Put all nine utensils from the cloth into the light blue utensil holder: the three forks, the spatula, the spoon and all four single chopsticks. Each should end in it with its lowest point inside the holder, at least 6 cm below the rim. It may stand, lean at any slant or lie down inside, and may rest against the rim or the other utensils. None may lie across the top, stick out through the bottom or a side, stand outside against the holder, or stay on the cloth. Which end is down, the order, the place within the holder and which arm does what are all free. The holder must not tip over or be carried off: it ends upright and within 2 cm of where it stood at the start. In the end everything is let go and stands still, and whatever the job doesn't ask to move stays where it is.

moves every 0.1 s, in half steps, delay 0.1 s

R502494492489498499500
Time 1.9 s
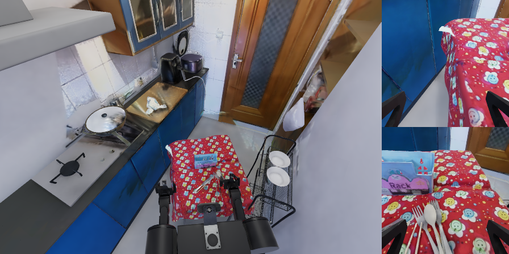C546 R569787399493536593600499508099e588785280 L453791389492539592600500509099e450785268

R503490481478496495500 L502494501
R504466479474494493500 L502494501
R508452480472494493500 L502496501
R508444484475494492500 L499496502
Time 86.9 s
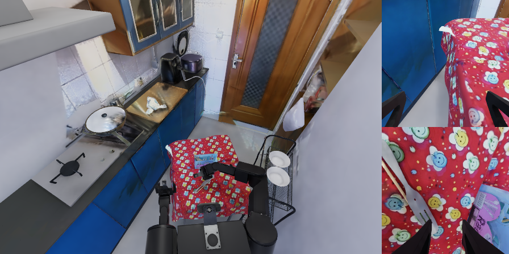C546 R521794401482595524464471588038e597718368 L453791389492539592600500509099e450785268

R481508459499482468500e448502514
R476514459499484470500
R483520458499482468500
R488526462497484467500
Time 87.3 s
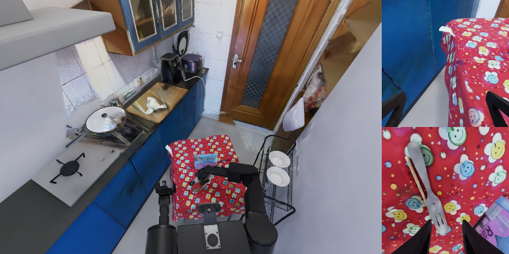C546 R518798391504597522446483583038e586719371 L453791389492539592600500509099e450785268

R491526473499486470500
R494516486500492482500
R499516497499496488500
R504520502499498488500
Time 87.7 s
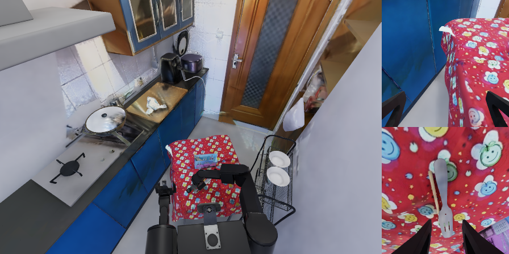C546 R517802388517596523438492578038e575720372 L453791389492539592600500509099e450785268

R503524499500498491500e467494503
R498522495499498493500e471492503
R504512500500498491500
R499506506501500494500
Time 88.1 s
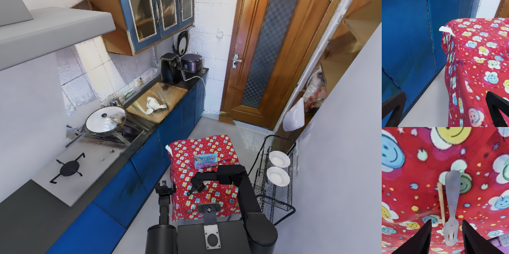C546 R517808386523595522436497577038e570720372 L453791389492539592600500509099e450785268

R499506506
R500508504500498496500
R502508501e481490502
R500506500e485490503
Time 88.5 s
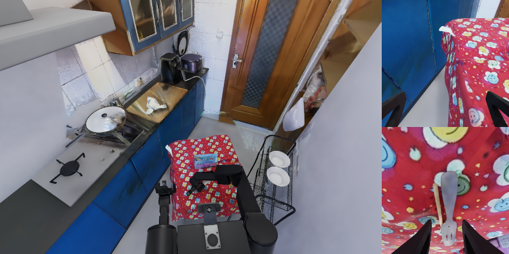C546 R517810386525594522435499576038e568721372 L453791389492539592600500509099e450785268

R500496504
R500490509
R499488511
R498488508
R498488508
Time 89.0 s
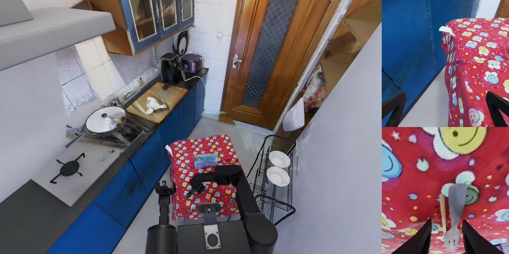C546 R517811385526594522435500576038e566720372 L453791389492539592600500509099e450785268

R500490509
R499492506
R501496503
hold
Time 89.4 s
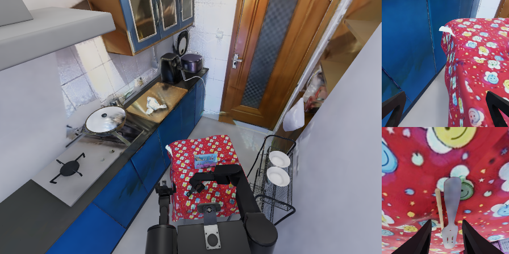C546 R517810386526594523435499576038e566720373 L453791389492539592600500509099e450785268

hold
R500500509501498498500
R498500517
R494500529
R493500532503496499500
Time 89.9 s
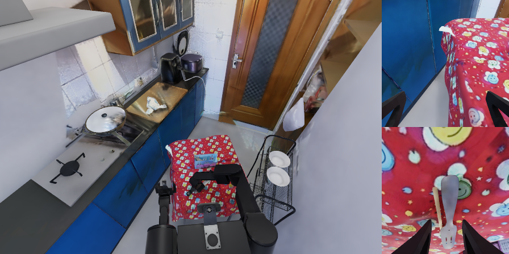C546 R517810388525594522435500576038e566719373 L453791389492539592600500509099e450785268

R494500524
R500506513
R500514504
R499518502
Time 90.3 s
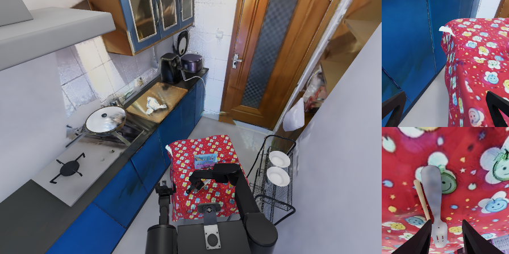C546 R516810392525594523434499575038e564718373 L453791389492539592600500509099e450785268

R499520497
R500518496
R501520494
R500522491
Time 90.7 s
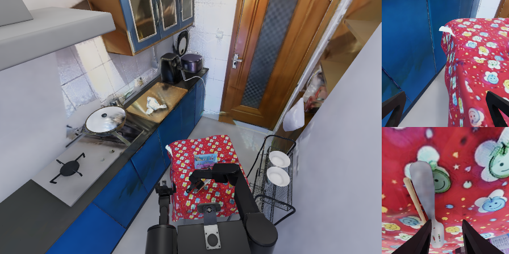C546 R516810393525594525434498575038e563718373 L453791389492539592600500509099e450785268

R499522488
R500524487
R501524485
R504524484
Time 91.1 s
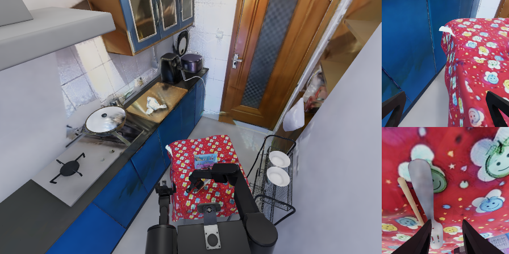C546 R516811394525594525434497575038e562718373 L453791389492539592600500509099e450785268

R505522482
R504522484
R505522482
R505522482
R505522482
R505522482
R503502486
R502482492
R501484489
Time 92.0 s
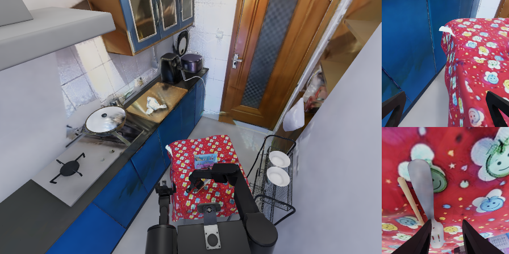C546 R516810393526594524434499575038e562718373 L453791389492539592600500509099e450785268

R500490491
R500492491
R502494496
R504494500
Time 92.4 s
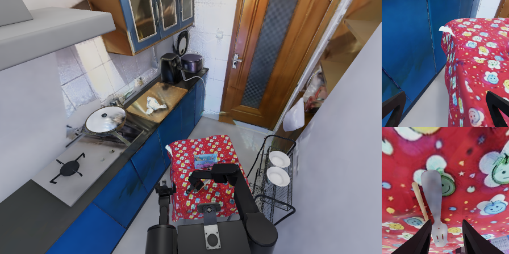C546 R515810391526594524433500574038e562718373 L453791389492539592600500509099e450785268

R504494502
R505494503
R505494503
R505494503
R503496504
hold
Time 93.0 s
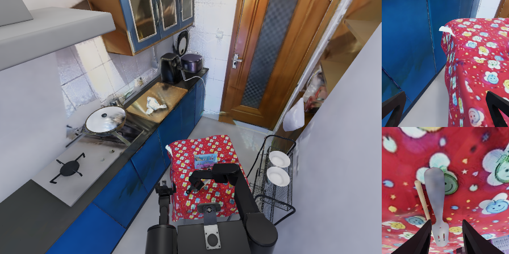C546 R516810391526594524433500574038e563718373 L453791389492539592600500509099e450785268

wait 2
R502504496
R505508494
R506512492
R505516491
R504518493
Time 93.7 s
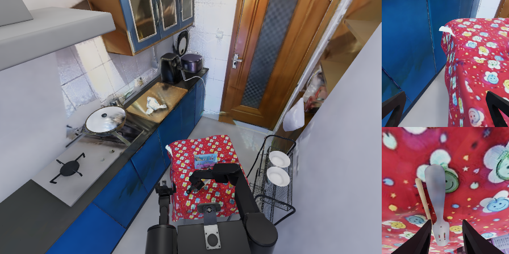C546 R517810391526594524433499575038e564718373 L453791389492539592600500509099e450785268

R503518495
R500518496
R499520493
R499520493
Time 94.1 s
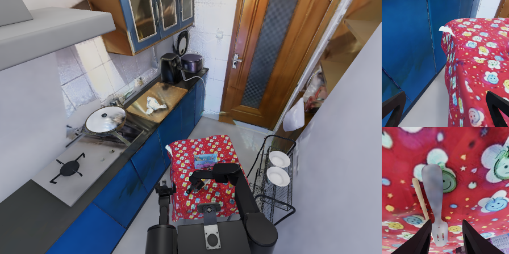C546 R516810392525594525433498574038e564718373 L453791389492539592600500509099e450785268

R501520494
R500518496
R499516493
R501516494
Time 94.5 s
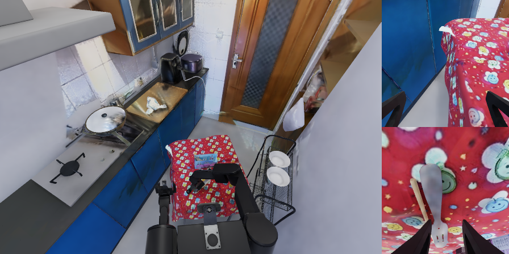C546 R517810392525594525433498575038e564719373 L453791389492539592600500509099e450785268

R500516491
R499516493
R497512492
R496506495
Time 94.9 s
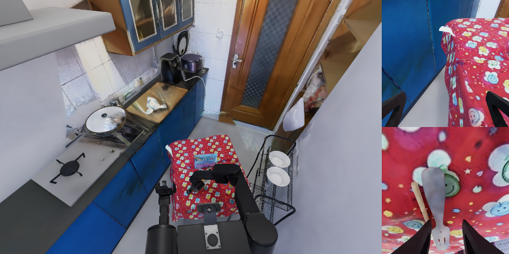C546 R517812392525594524434499575038e564719372 L453791389492539592600500509099e450785268

R496504495
hold
hold
R500500500500500500461
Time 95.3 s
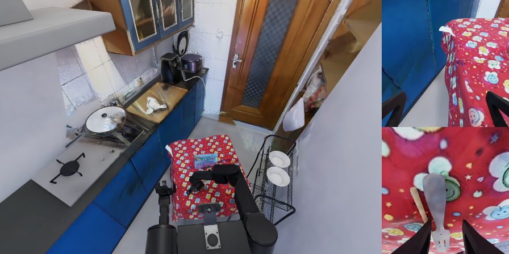C546 R517812391525594524434499575038e563720372 L453791389492539592600500509099e450785268

R500500500500500500461
R500484500500500500477
R500468500500500500491
R496432498499508511491
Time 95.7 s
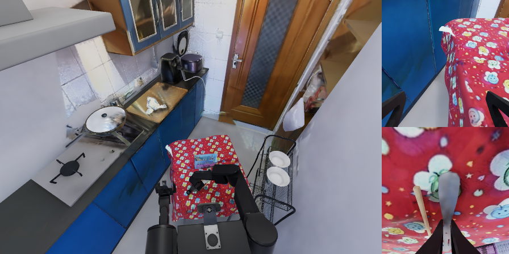C546 R517812390527593523434500575009e565718373 L453791389492539592600500509099e450785268

R494400499500514522492
R499378506504518531492
R503380499503522533492
R500426487501510521492
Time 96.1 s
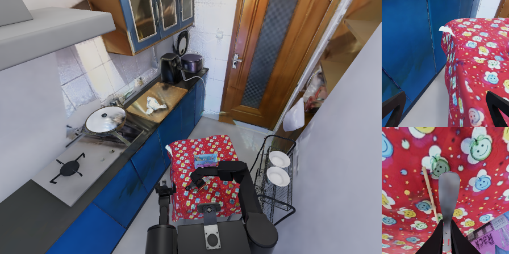C546 R516794389514597520447490584009e574713374 L453791389492539592600500509099e450785268

R497464492503498508492
R498484499
R499486502
R501486503
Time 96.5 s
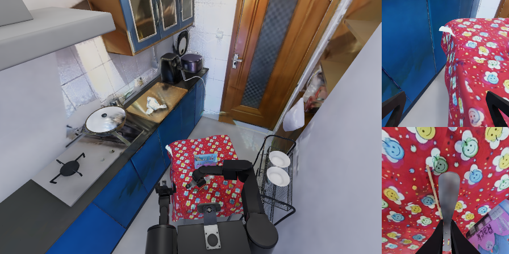C546 R516791388511597519448489584009e580711374 L453791389492539592600500509099e450785268

R501486503
R500488504
R502490505
R503494504
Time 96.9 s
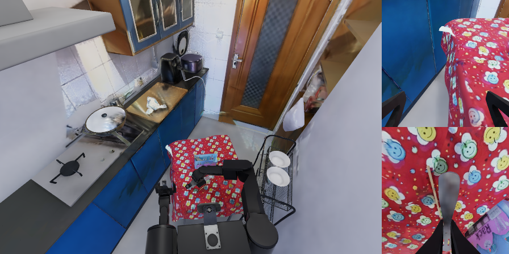C546 R515790387510597520447488584009e580710374 L453791389492539592600500509099e450785268

R504498502
R504498502
R504500502
hold
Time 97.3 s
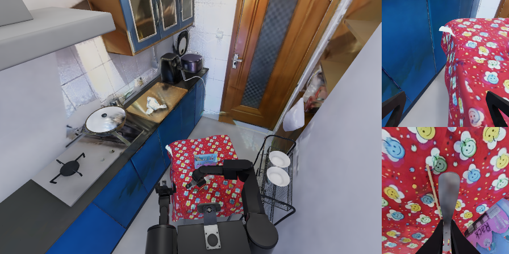C546 R515790388510597520447488584009e581710374 L453791389492539592600500509099e450785268

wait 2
R500486513499506511492
R500474527499512520492
R506460546502520523492
R504454549500522527492
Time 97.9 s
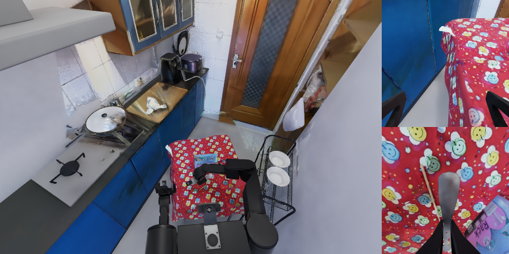C546 R516786392501598520455483588009e586709373 L453791389492539592600500509099e450785268

R501454550501524530492
R504456554501526530492
R506458550499524529492
R505456552499524529492
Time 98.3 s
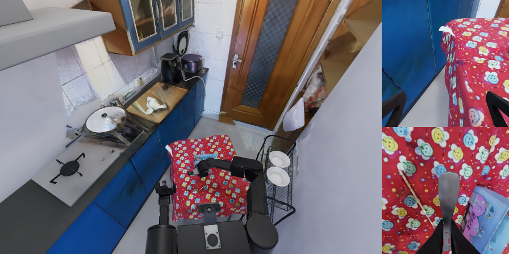C546 R515776400482596520473475593009e594707371 L453791389492539592600500509099e450785268

R508456558499526529492
R510458559499528529492
R512458560499528529492
R510460555499526529492
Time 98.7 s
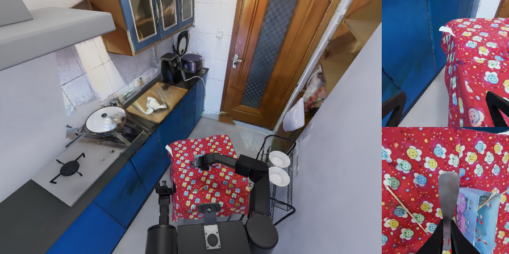C546 R515766410465590524495472596009e601706369 L453791389492539592600500509099e450785268

R511466557499526529492
R510470555496526529492
R511472557496526529492
R513480558496526529492
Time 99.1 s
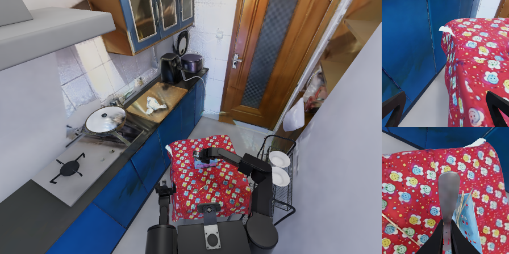C546 R514754421450580533516472595009e605706368 L453791389492539592600500509099e450785268

R515490564494526529492
R514494570493526528492
R514510577493526526492e484540501
R510528577494524524492e474546502
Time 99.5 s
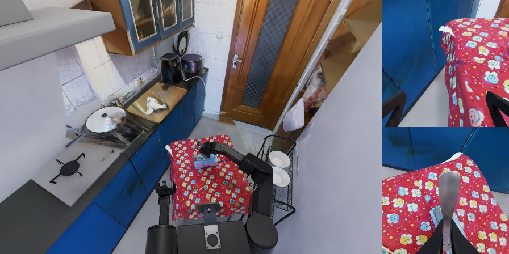C546 R518747435440568542537478590009e606709367 L453791389492539592600500509099e450785268

R498540553493516519492
R496564525494508508492
R503582513495504504492
R504596505493504501492
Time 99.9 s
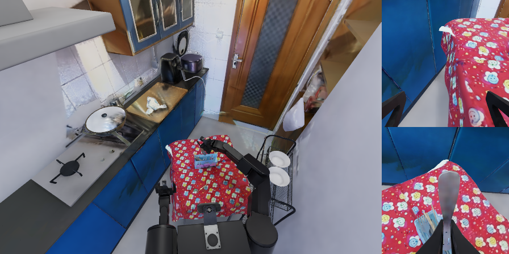C546 R519753444436562546545482587009e603714367 L453791389492539592600500509099e450785268

R505602498492504498492
R499596493494500499492
R500592491495500497492
R498572490493500496492
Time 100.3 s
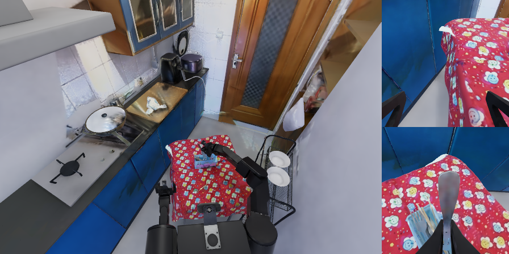C546 R521767445437562547547482587009e602719366 L453791389492539592600500509099e450785268

R496562491492500498492
R494554495
R494562490e482534495
R496564487495500497492e485534494
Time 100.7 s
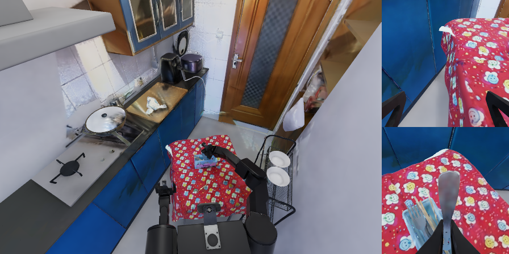C546 R522773444438563546546482587009e600722366 L453791389492539592600500509099e450785268

R494552490495502502492
R494538495
R492536494
R491540491
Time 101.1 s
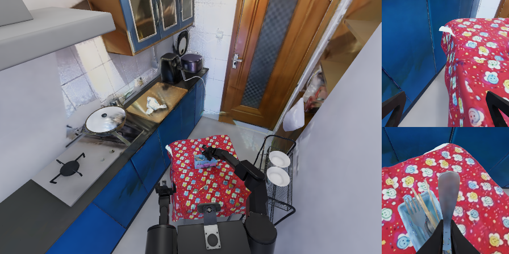C546 R522777445437562547547483586009e600724366 L453791389492539592600500509099e450785268

R490544488
R493544487494498499492
R493538487495498497518
R493532492495500497518
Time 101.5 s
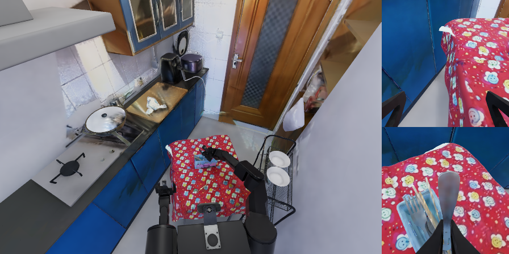C546 R523779445437562546547483587011e599725366 L453791389492539592600500509099e450785268

R489528490495500497514
R489528490
R488526489
R489526487
